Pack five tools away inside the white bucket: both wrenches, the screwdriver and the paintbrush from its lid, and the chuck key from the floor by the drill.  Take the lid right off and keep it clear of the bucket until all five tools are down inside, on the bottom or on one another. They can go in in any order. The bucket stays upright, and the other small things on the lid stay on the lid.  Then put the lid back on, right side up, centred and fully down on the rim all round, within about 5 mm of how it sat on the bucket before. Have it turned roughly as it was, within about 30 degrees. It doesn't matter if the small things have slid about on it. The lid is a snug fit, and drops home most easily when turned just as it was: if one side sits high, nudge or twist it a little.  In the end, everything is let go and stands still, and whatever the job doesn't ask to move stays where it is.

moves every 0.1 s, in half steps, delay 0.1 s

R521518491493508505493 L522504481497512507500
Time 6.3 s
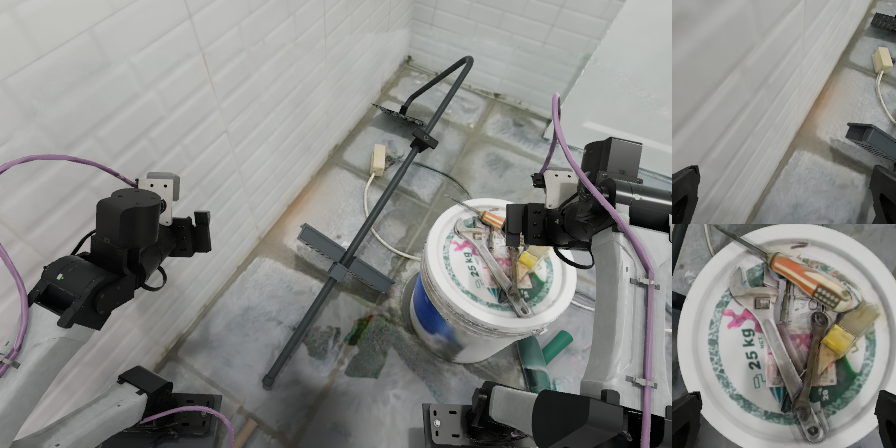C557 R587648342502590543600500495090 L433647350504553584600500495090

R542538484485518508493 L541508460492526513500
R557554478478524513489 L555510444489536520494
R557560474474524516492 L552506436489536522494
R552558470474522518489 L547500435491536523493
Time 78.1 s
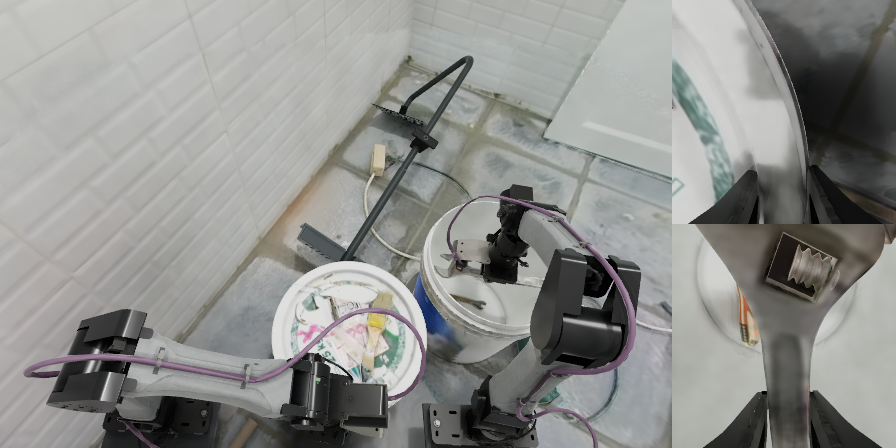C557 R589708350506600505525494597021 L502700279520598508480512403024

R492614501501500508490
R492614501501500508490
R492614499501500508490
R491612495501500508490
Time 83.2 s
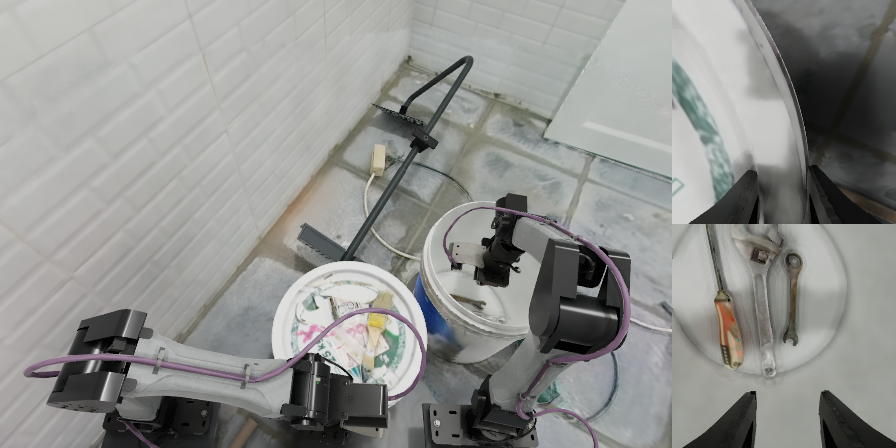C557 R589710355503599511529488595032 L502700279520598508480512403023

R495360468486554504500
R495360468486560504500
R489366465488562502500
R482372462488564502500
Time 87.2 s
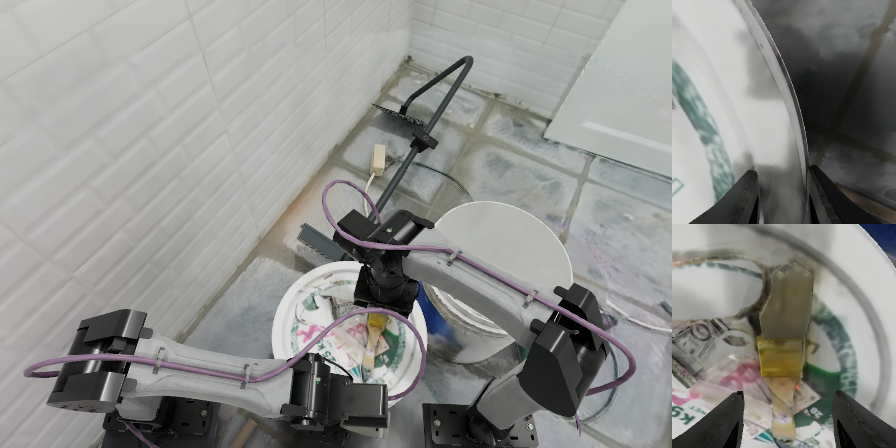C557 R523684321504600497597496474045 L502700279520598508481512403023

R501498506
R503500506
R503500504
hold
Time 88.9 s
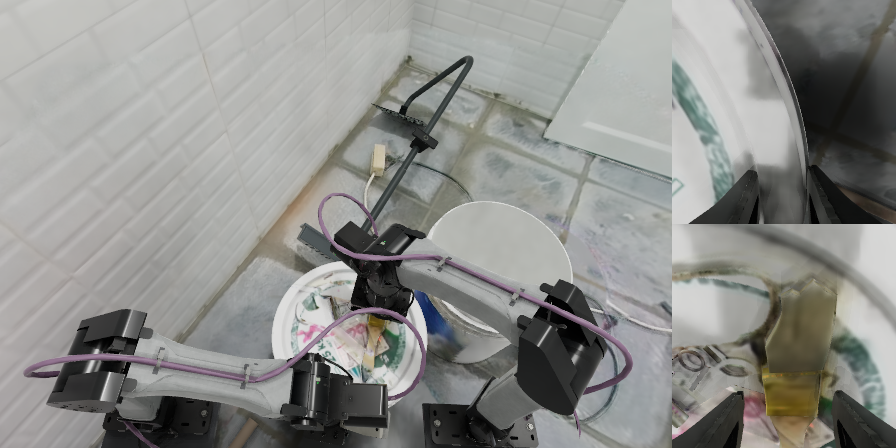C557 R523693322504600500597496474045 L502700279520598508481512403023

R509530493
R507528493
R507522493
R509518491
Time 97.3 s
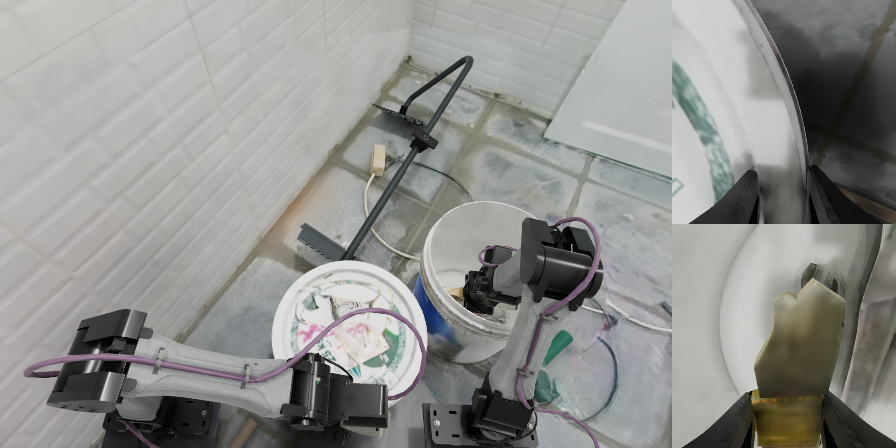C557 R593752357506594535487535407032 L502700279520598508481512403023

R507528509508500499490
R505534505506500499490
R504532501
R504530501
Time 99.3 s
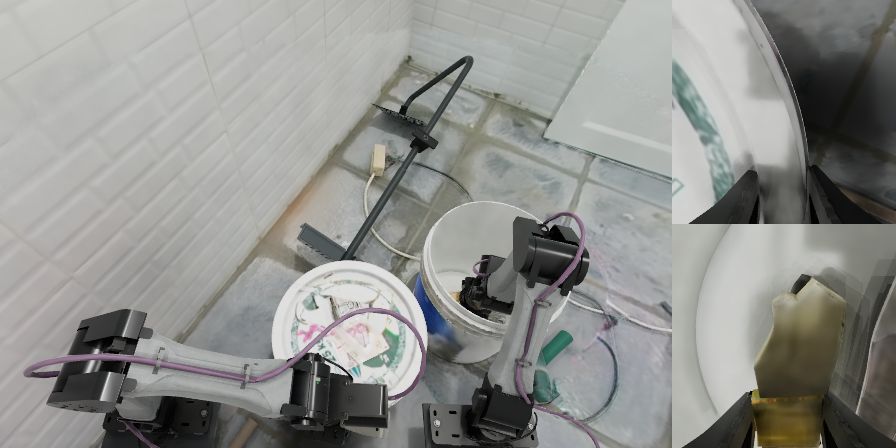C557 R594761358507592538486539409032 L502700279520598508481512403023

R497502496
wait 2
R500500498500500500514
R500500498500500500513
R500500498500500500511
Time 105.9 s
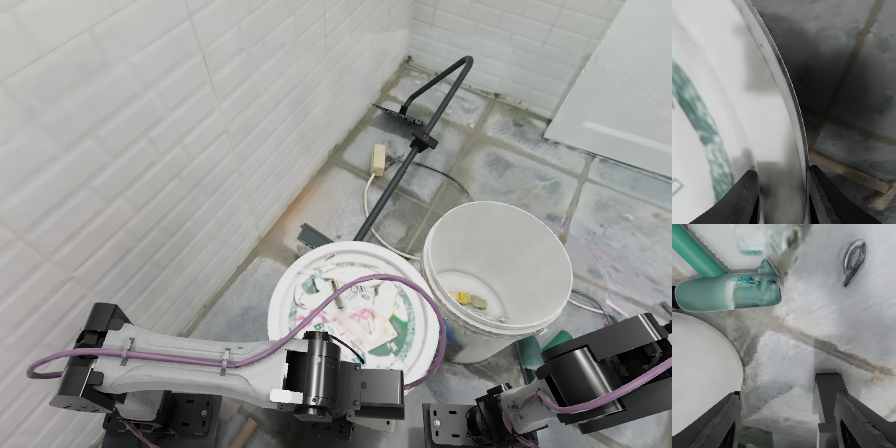C557 R627705287495600500493500400048 L503677279517598507480511403023

R525564450497494494500
R525562450499494492500
R525562450499494492500
R525562450499494492500
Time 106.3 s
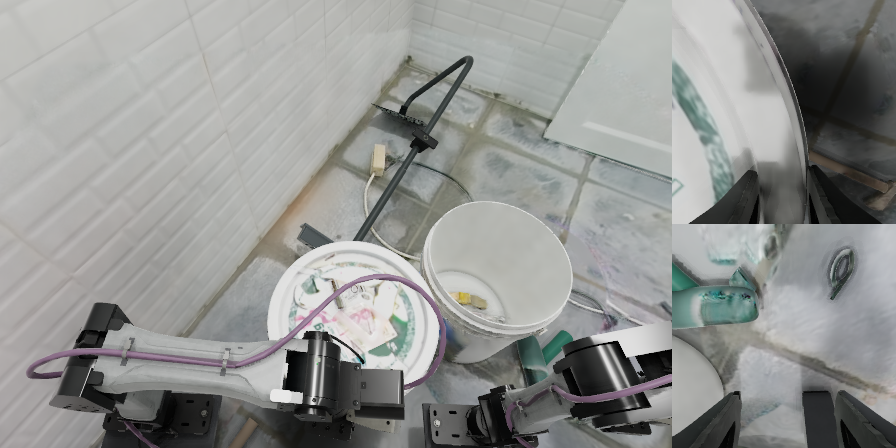C557 R629718278495600500493500400048 L503677279517598507480511403023

R527564450497494492500
R525564450497494492500
R525564450497494492500
R525558450497494492500
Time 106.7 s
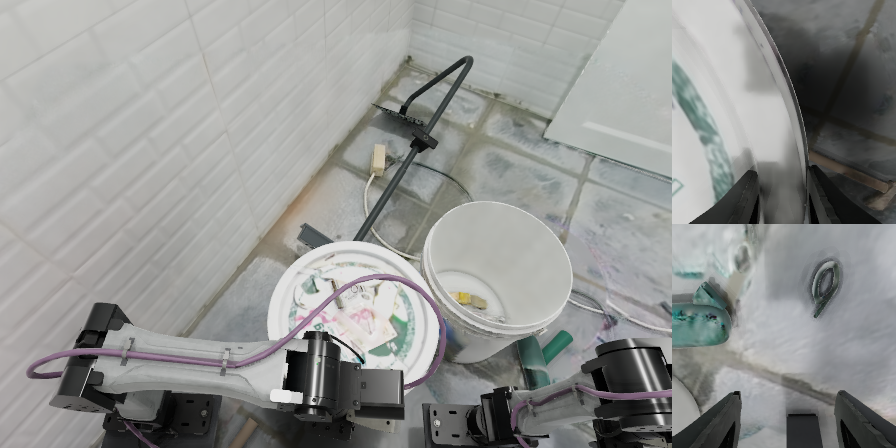C557 R631728271495600500493500400048 L503677279517598507480511403023

R524550456497494492500
R521540463497494494500
R517522477497496494500
R513518480
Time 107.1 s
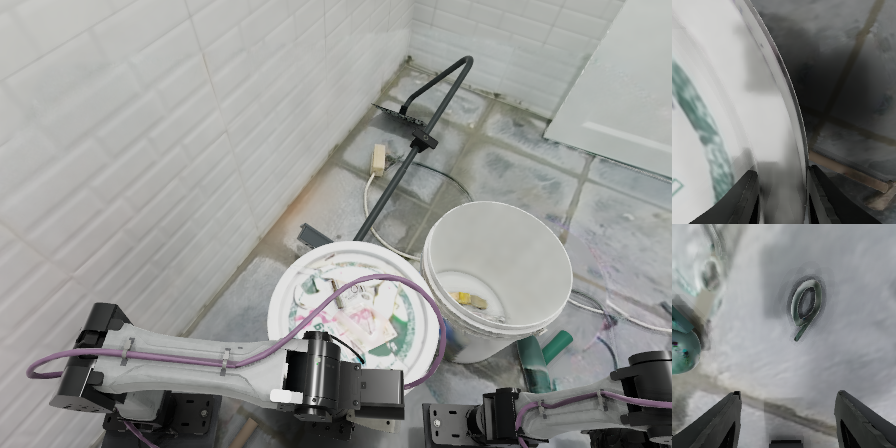C557 R633738264497600500495500400048 L503677279517598507480511403023

R512514482
R507518481
R506516483
R506512483
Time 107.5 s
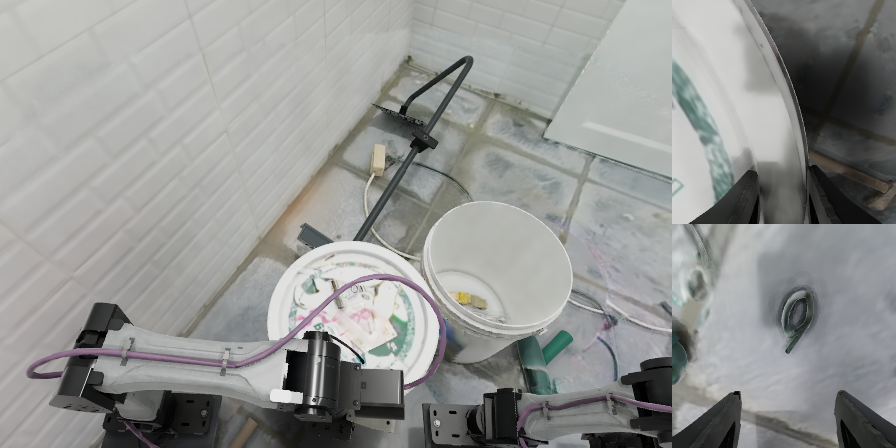C557 R634741262498600500495500400048 L503677279517598507480511403023

R508510485
R508510485
R508510485
R508504489
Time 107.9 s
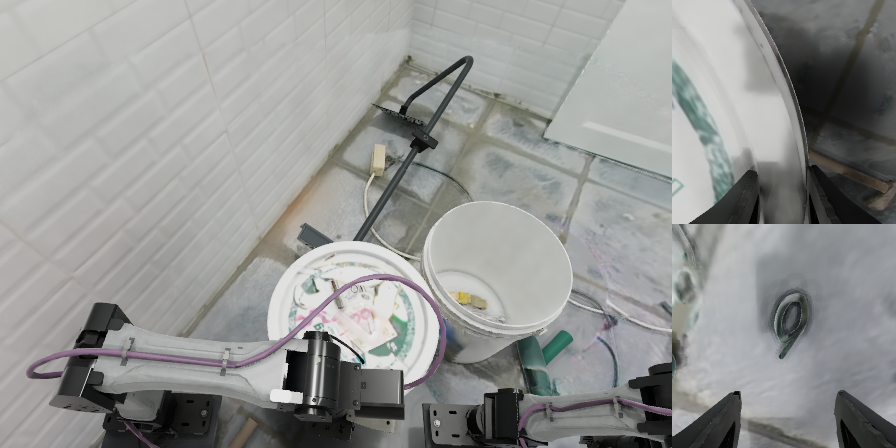C557 R634743261498600500495500400048 L503677279517598507480511403023

R511500490
R511496492
R509496493
R507494495
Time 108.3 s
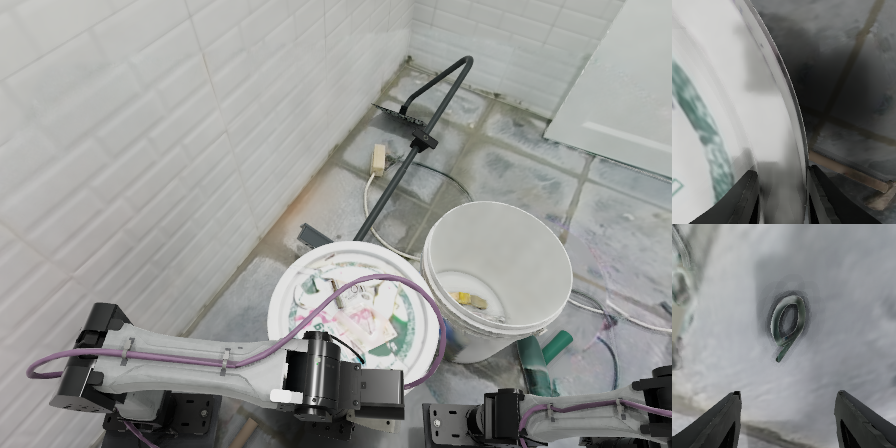C557 R634744260499600500496500400048 L503677279517598507480511403023

R507494495
R505496495
R502496498
R496498499
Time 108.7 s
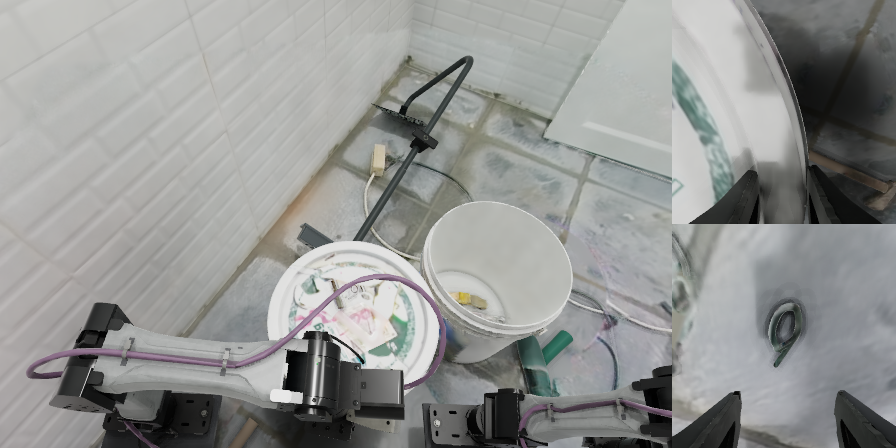C557 R636744259500600499496499400048 L503677279517598507480511403023

R494500501
R496500501
hold
hold
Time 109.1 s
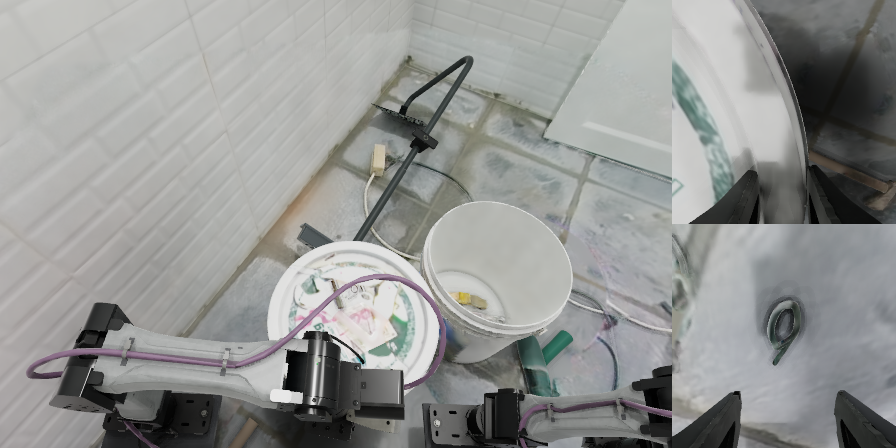C557 R635744259499600499496499400048 L503677279517598507480511403023

hold
hold
R502524500500502500500
R502550502500506500500
R502570502500508500500
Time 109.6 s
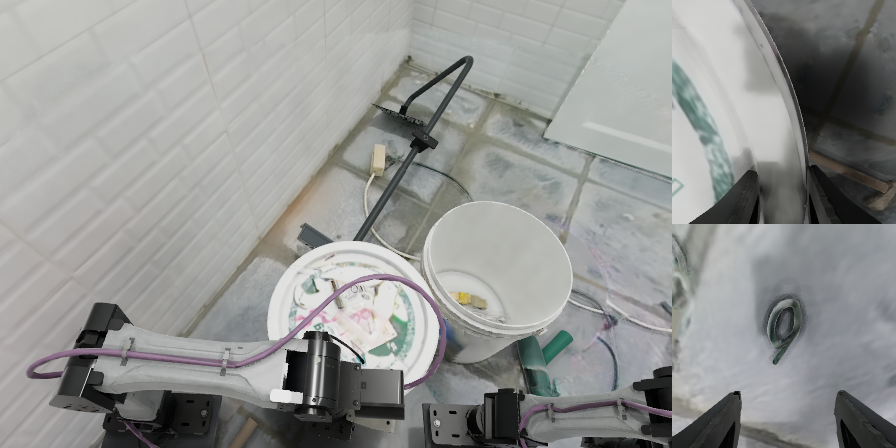C557 R634745259497600499496499400048 L503677279517598507480511403023

R508576501499510496500
R518548499499508492500
R526542496498506488500
R526540496498504488500
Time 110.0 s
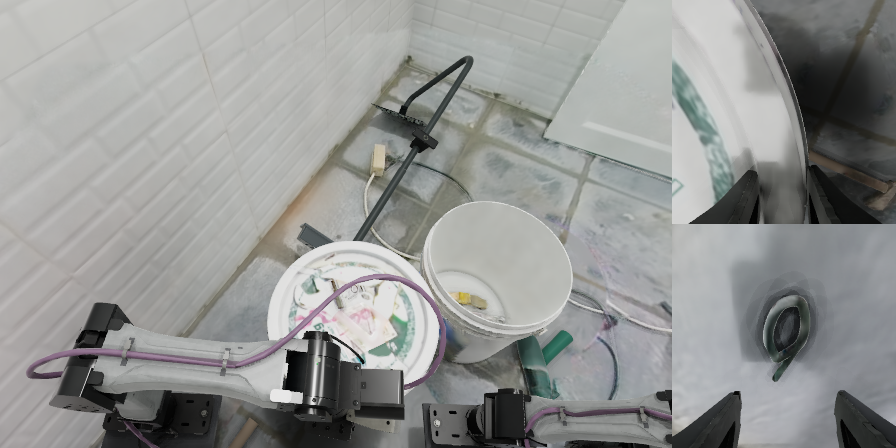C557 R633756260494600500492500400048 L503677279517598507480511403023

R520546499499504490500
R510534501499504494500
R512526500499502494500
R516522500499502492500
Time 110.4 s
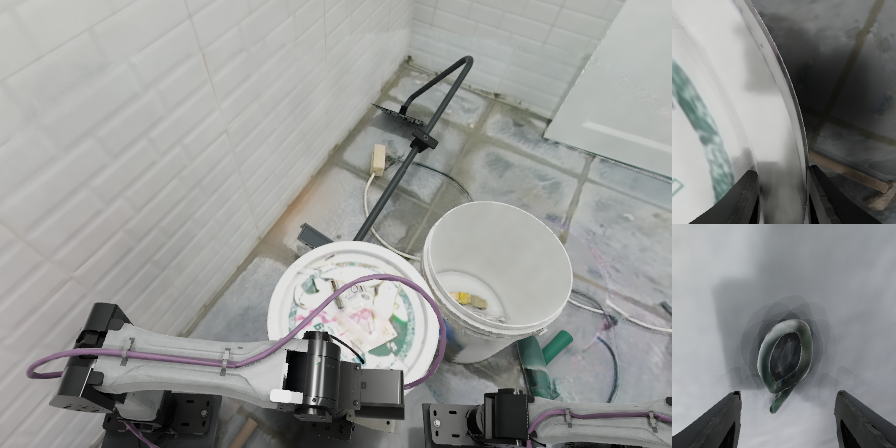C557 R633762260496600500492499400048 L503677279517598507480511403023

R514524500499502494500
R506524501
R504522501
R506520501
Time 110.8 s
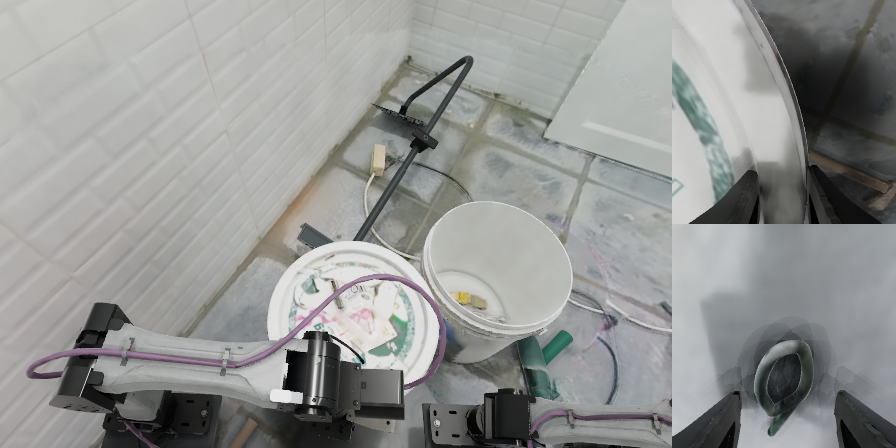C557 R634765259497600500492499400048 L503677279517598507480511403023

R504520501
R504516501
R504512501
R504506501
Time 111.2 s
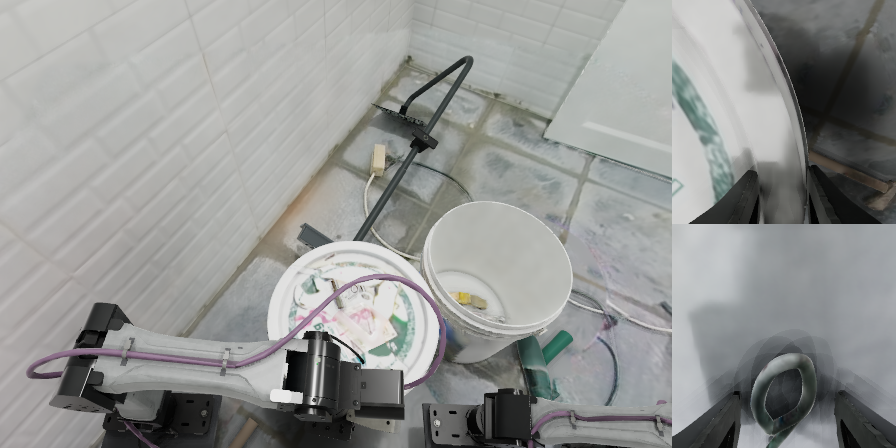C557 R634768259497600500492499400048 L503677279517598507480511403023

R503504504
R501504504
R501504504
R498504502
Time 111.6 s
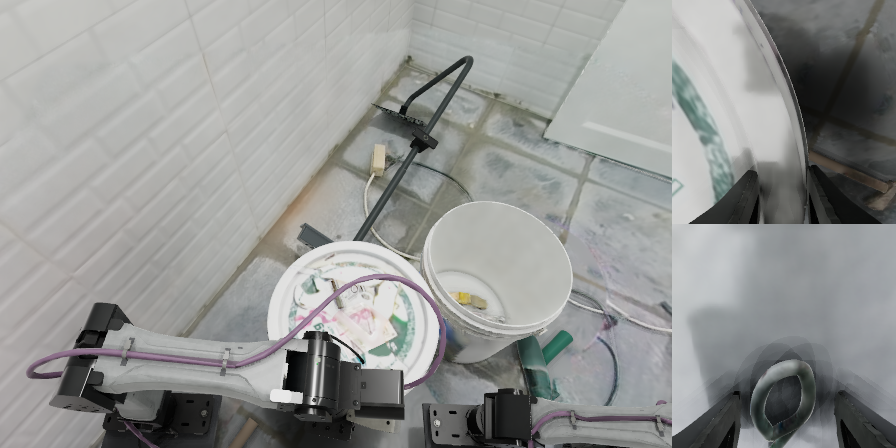C557 R635768259498600499491499400048 L503677279517598507480511403023

R496504503
R494502503
R496502503
R496500503
R496500501
R494500501500500500460
R496500503500500500460
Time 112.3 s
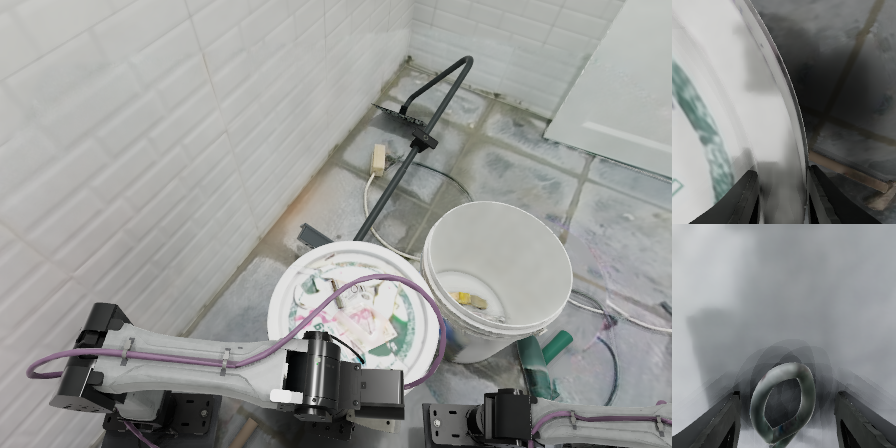C557 R636768259499600499490499400030 L503677279517598507480511403023

R494500503500500500471
R494500501500500502471
R494500501500500502471
R494470503
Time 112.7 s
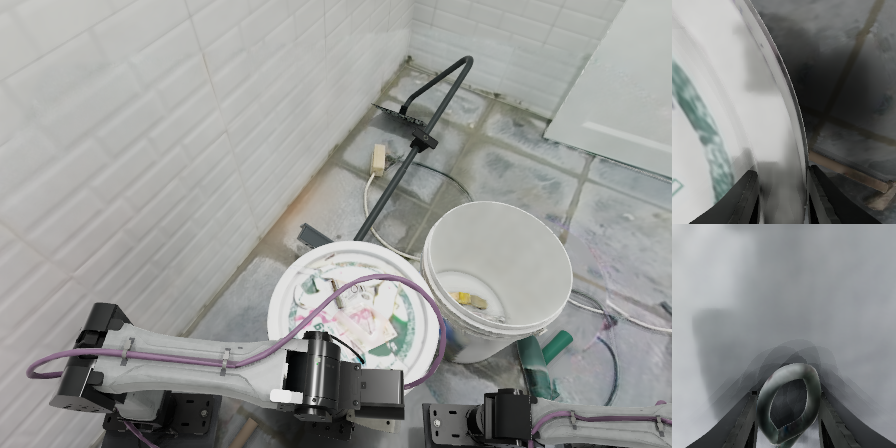C557 R635768259499600499490499400030 L503677279517598507480511403023

R493442505
R492402515
R503372522
R505402520
R492446515
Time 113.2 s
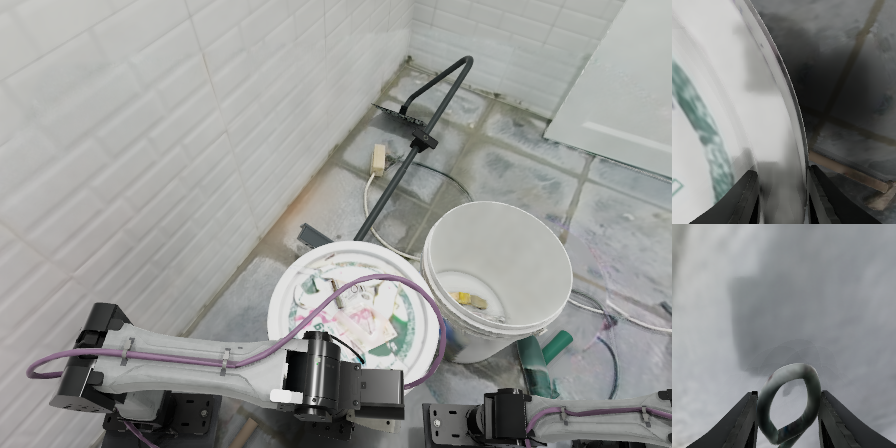C557 R636755261501600499490499400030 L503677279517598507480511403023

R475486510501500510490
R475496508501500510490
R485494506
R490494503
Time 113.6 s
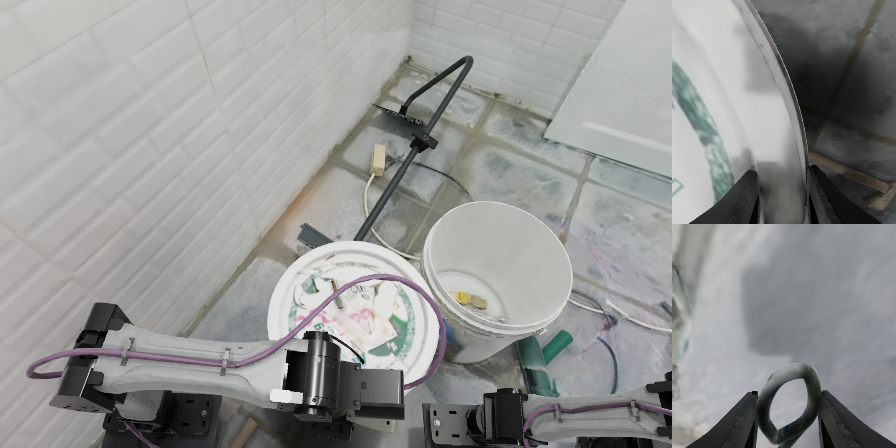C557 R636751262499600499490499401030 L503677279517598507480511403023

R492494503
R498494502
R504494499
R508494499
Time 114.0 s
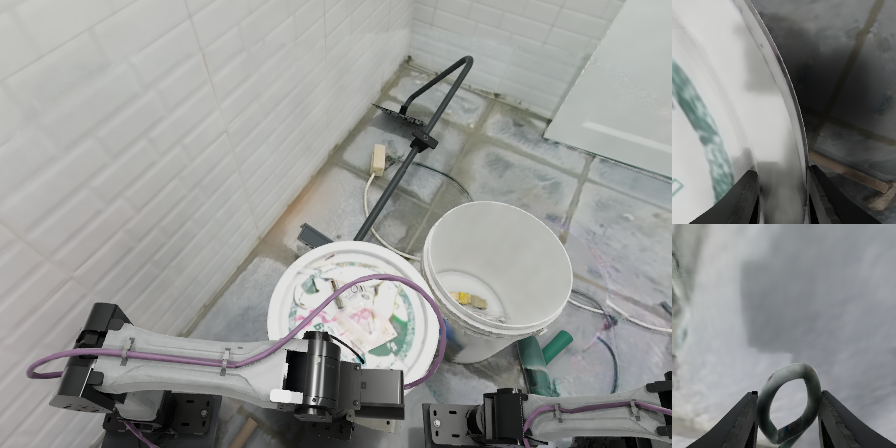C557 R634751262497600500490499401030 L503677279517598507480511403023

R508494497
R506496497
R504498497
hold
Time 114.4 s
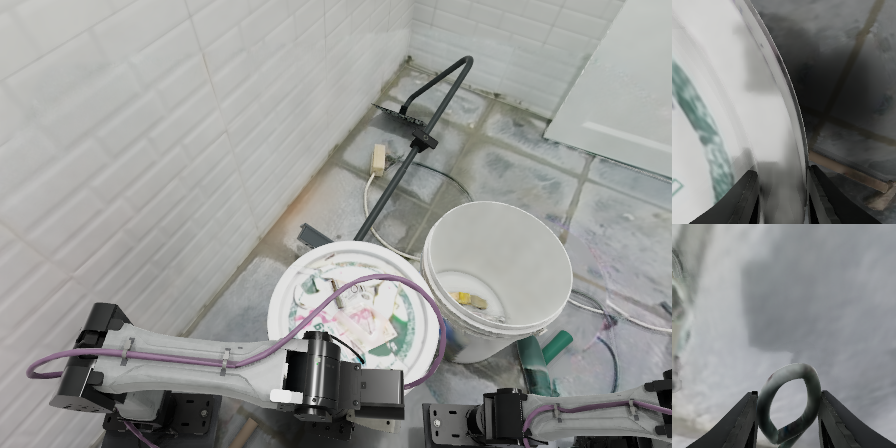C557 R634751262498600499490499400030 L503677279517598507480511403023

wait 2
R495458525500496500490
R489416550500492500490
R484382571500488500490
R477374578502490502490
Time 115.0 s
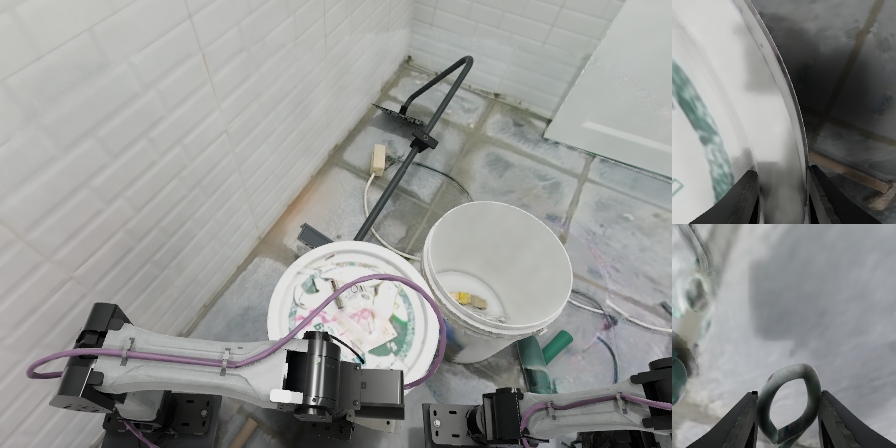C557 R635742267501600498495499400030 L503677279517598507480511403023

R458382575501492510490
R448386572500494516490
R454382573500494516490
R464376572500496514490
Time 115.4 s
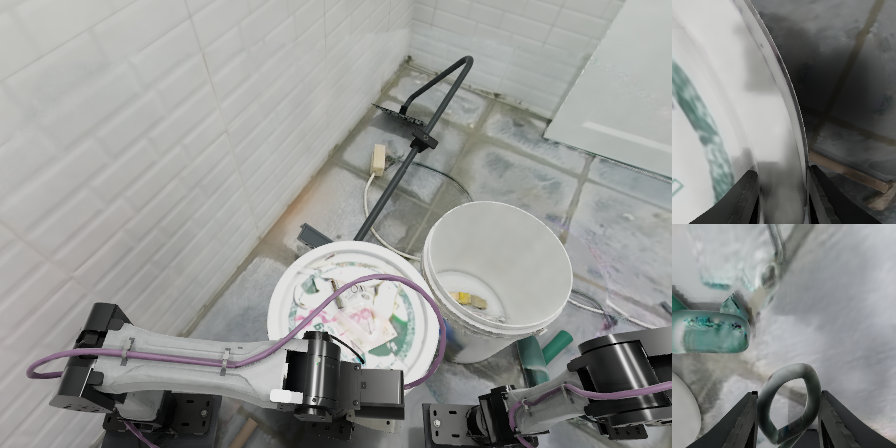C557 R633722280504600499504499400030 L503677279517598507480511403023

R463374570500496512490
R459376566498496514490
R457376567498496514490
R459374566498496512490
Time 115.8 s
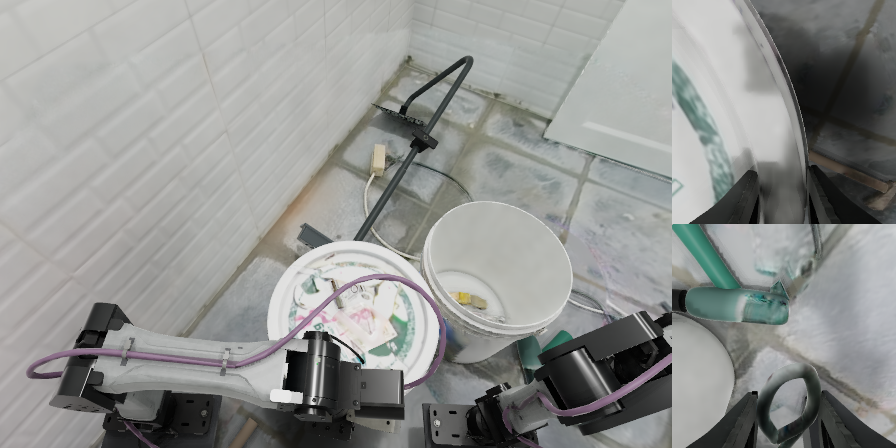C557 R630699294504600500512500401030 L503677279517598507480511403023

R453378569496494513490
R446382572495494511490
R441408565495494511490
R439432555493496511490
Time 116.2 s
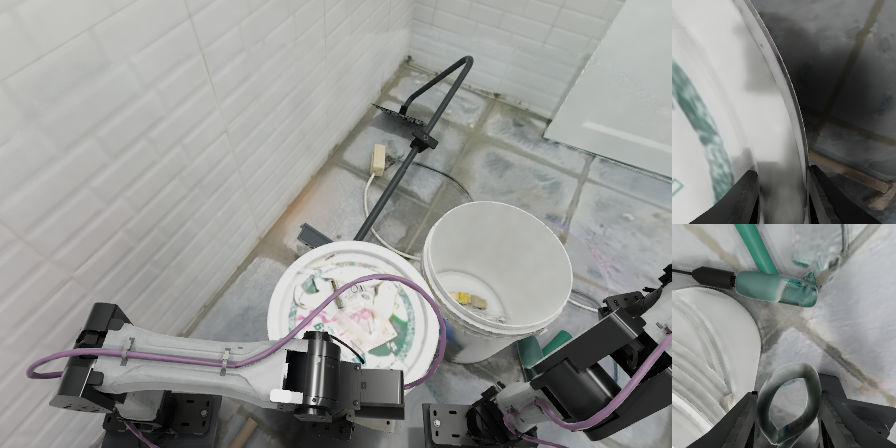C557 R625679309504600501521501402030 L503677279517598507480511403023

R438458549493498511490
R441468553493496509490
R444480559495496509490
R444486562495496507490
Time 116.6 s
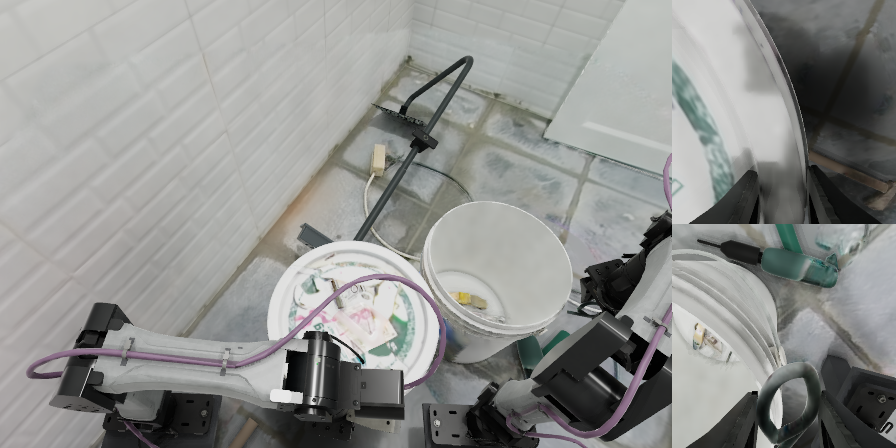C557 R615672318501600500528500404030 L503677279517598507480511403023

R444494562497496505490
R443496565499496504490
R443498565498496502490
R443498567498496502490
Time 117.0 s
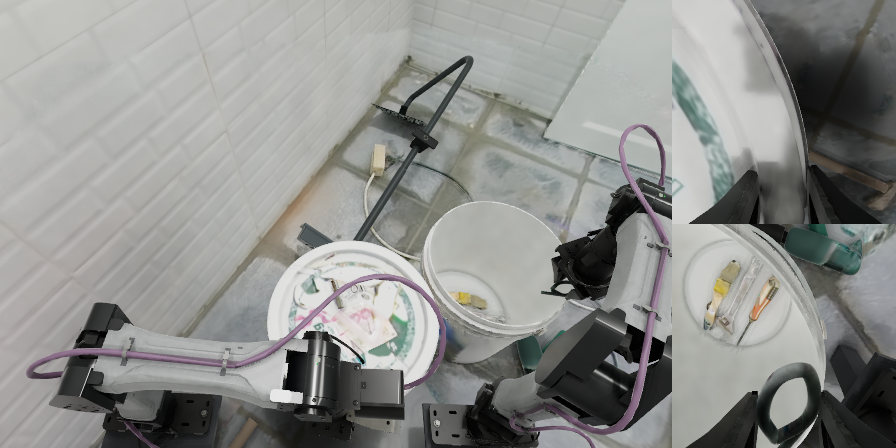C557 R606671326500600499534499406030 L503677279517598507480511403023

R443500569498496502490
R443502569498496502490
R445514566498496502490
R447524566498496502490
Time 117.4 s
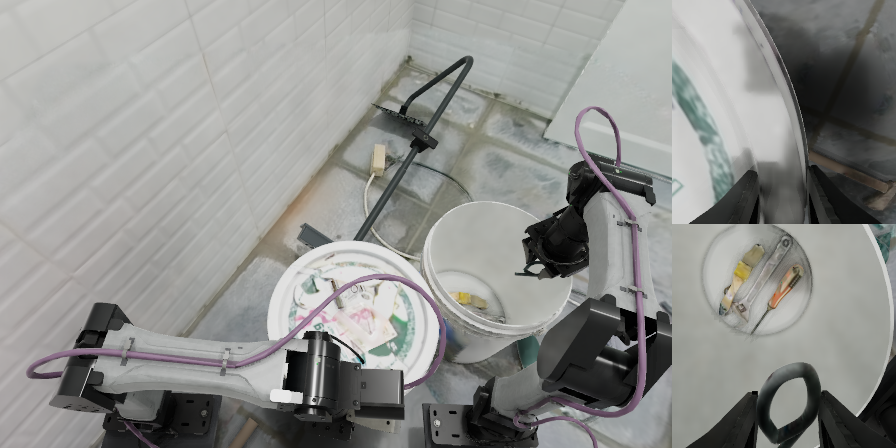C557 R594672337499600498542498409030 L503677279517598507480511403023

R456546559500498502490
R464560560502498500490
R477578548
R483592537
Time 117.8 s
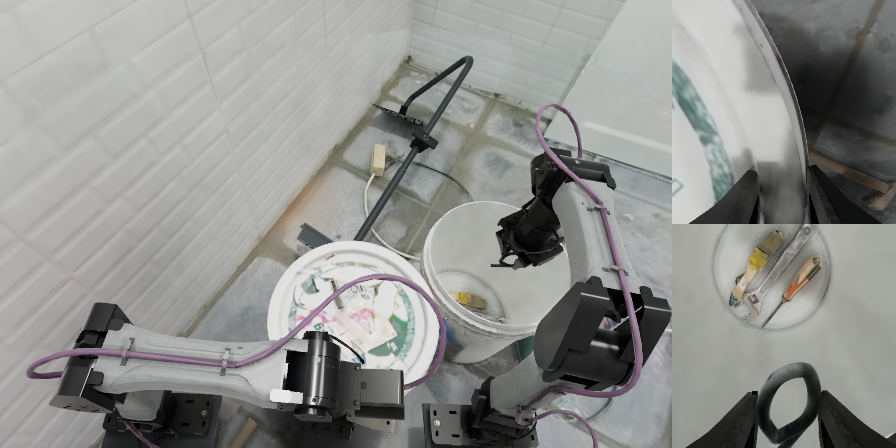C557 R587679343499600497546497411030 L503677279517598507480511403023

R494600529
R500598526
R502598528506502499490
R502598528508500499490
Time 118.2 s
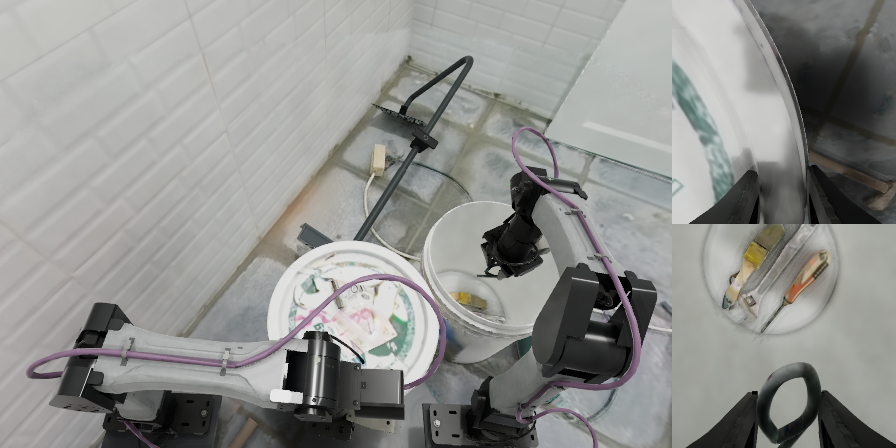C557 R586692343499600495545496411030 L503677279517598507480511403023

R502600528508500499490
R502600526506500499490
R502600526506500499490
R502600526506500499490
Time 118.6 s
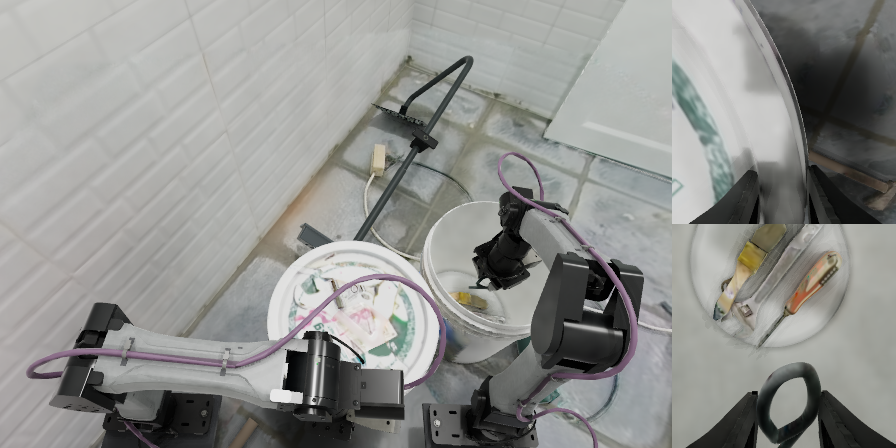C557 R586706343499600495545496411030 L503677279517598507480511403023

R501600524506500499490
R501600524508500499490
R501600522508500499490
R501600520506500499490
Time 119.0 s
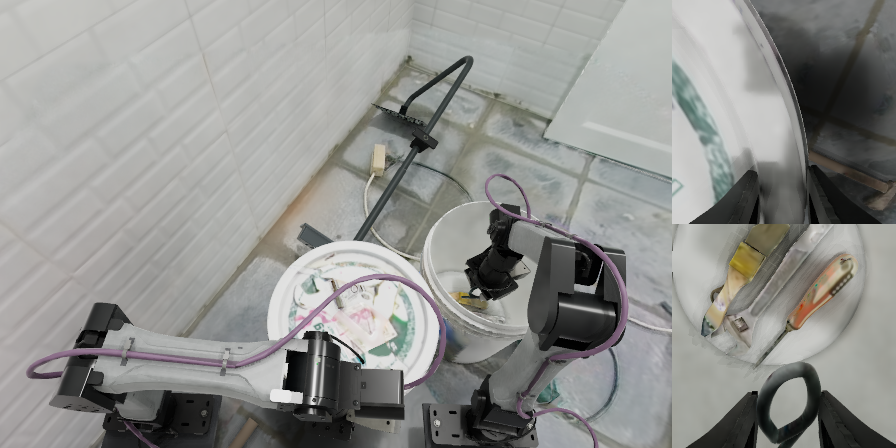C557 R586723344499600495545496411030 L503677279517598507480511403023

R501600522506500499490
R501600520506500499490
R501600518506500499490
R500600516506500499490
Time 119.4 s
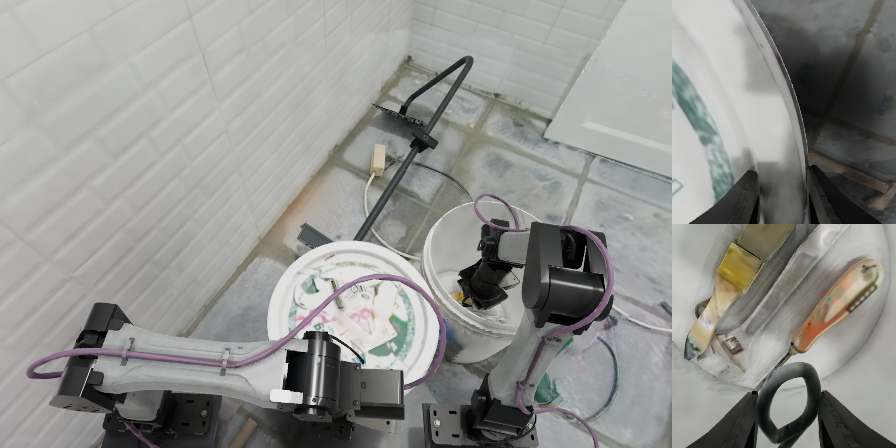C557 R586735344499600495545496411030 L503677279517598507480511403023

R500596516506500499490
R500586512506500499490
R500572512
R499548510
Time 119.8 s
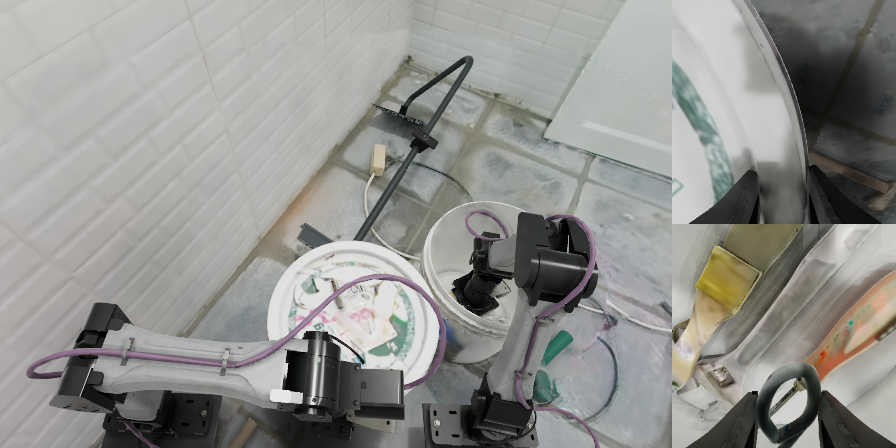C557 R586749345499600496545497411030 L503677279517598507480511403023

R497542508
R497540505
R496544499
R495542497
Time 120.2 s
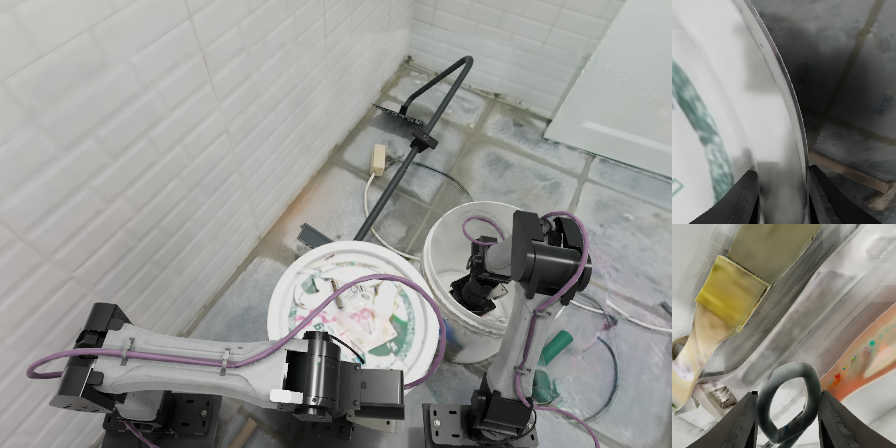C557 R587753346500600498545499411030 L503677279517598507480511403023

R496538499
R498534500
R496534501
R496534501
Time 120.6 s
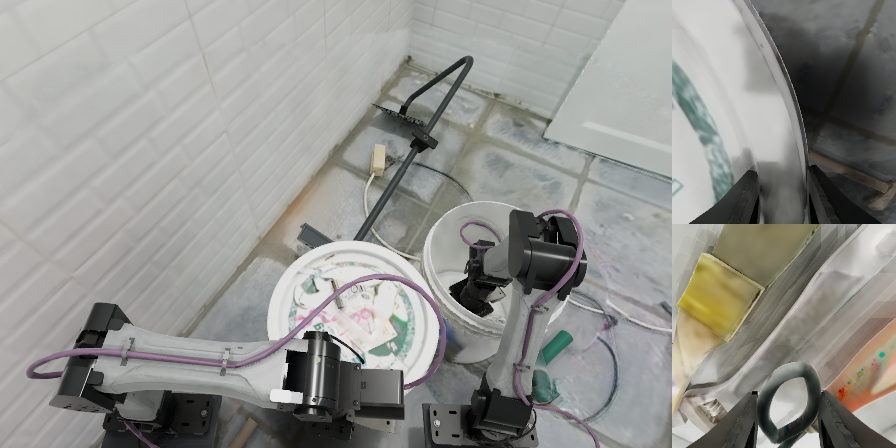C557 R586757346500600498545499411030 L503677279517598507480511403023

R496528503
R498522502
R499518504
R499516504
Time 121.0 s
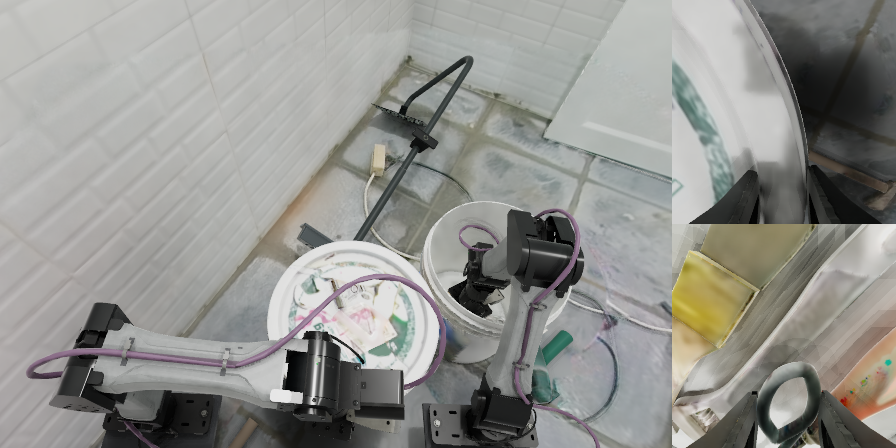C557 R586759346500600498545498411030 L503677279517598507480511403023

R498516502
R496516503
R496514501
R498508500
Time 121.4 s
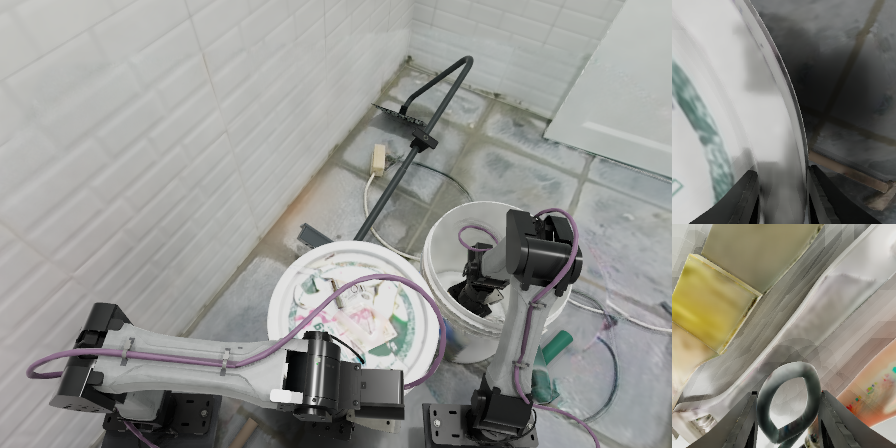C557 R586760346500600498545498411030 L503677279517598507480511403023

hold
hold
hold
hold
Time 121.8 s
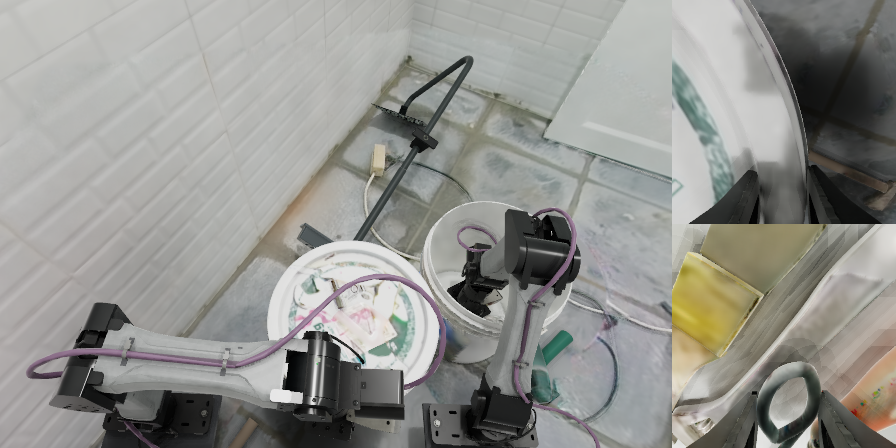C557 R586761346500600498545498411030 L503677279517598507480511403023

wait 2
R500500498500500502514
R500500498500500502513
R500500498500500502511
hold
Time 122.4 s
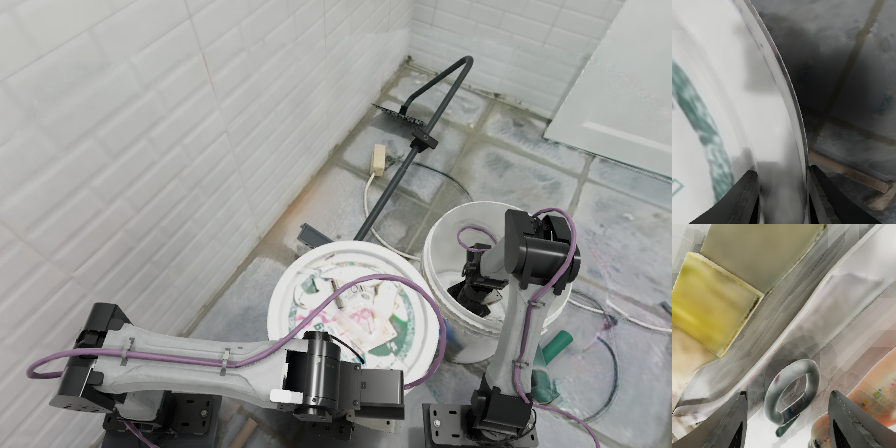C557 R586761346499600498545499411041 L503677279517598507480511403023

hold
hold
R500472498
R500442498
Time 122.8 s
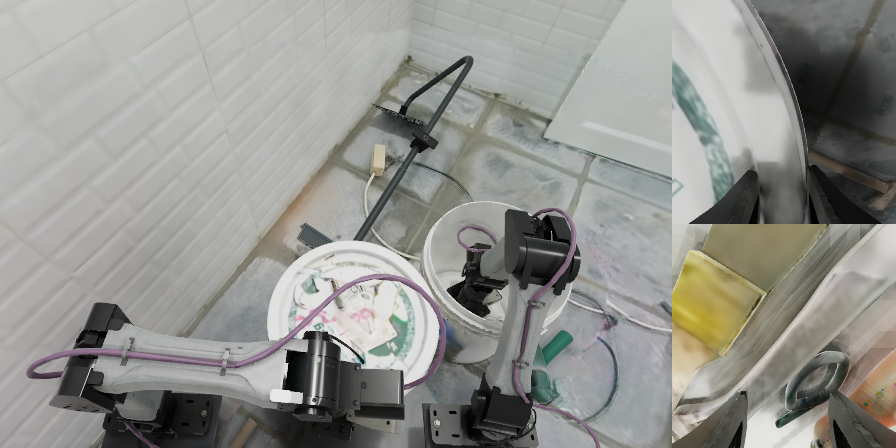C557 R586761346499600498545499411041 L503677279517598507480511403023

R500396498
R500358502
R500340498
R498342484
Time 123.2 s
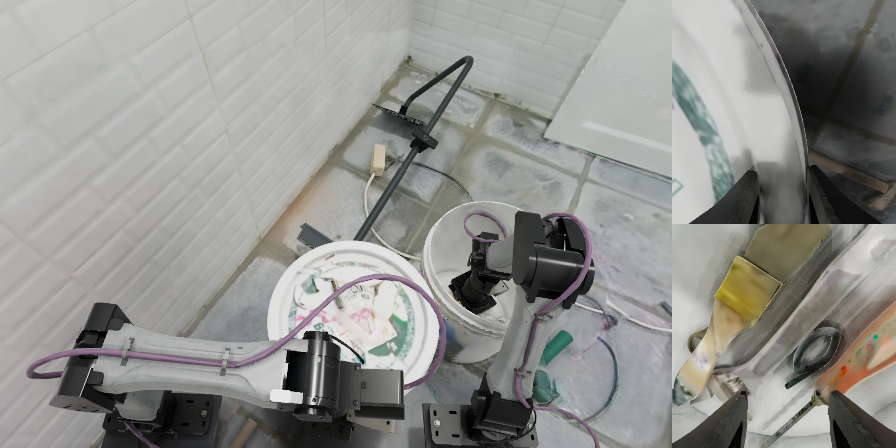C557 R586746349499600501545502411041 L503677279517598507480511403023

R497346476490500501500
R497346476488500502500
R497344476490490501500
R496342474490480501500
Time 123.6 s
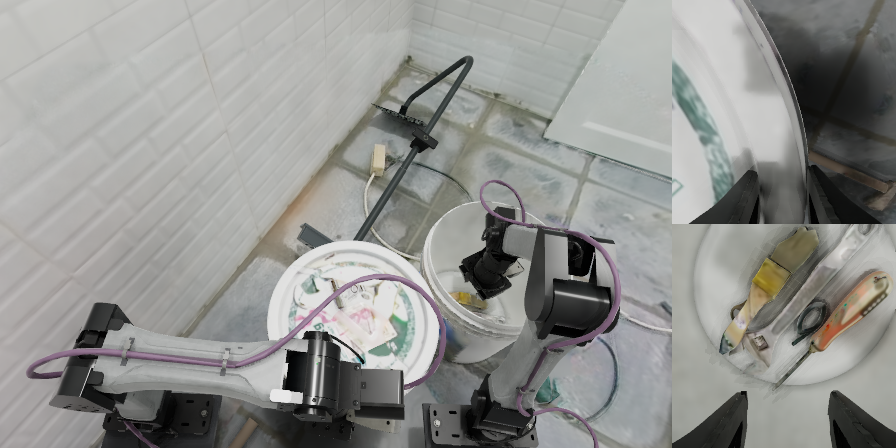C557 R587720350500600503545503411041 L503677279517598507480511403023

R494342471490464503500
R494340471490454503500
R493340467493446505500
R493340465493442505500
